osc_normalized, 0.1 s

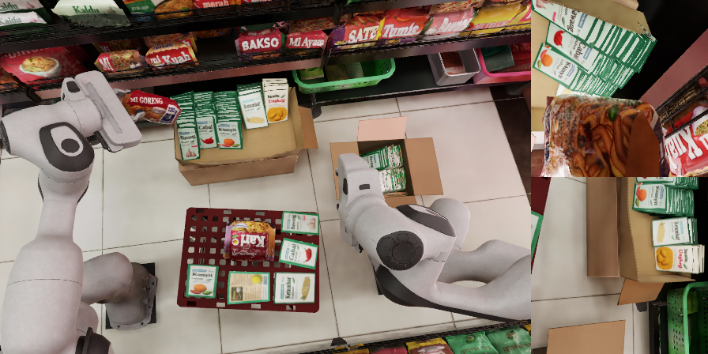R 139 -201 491, 56 6 -82, 82 0 57, 76. L 418 279 499, 48 -68 -56, 87 46 19, 43. Camera -33 -3 1273, 28 -3 -96, -12 -99 0

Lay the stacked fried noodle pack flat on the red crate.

[0.000, 0.000, 0.000, 0.000, 0.000, 0.000, -0.98, -0.051, -0.044, -0.008, 0.085, 0.055, -0.055, -0.05]
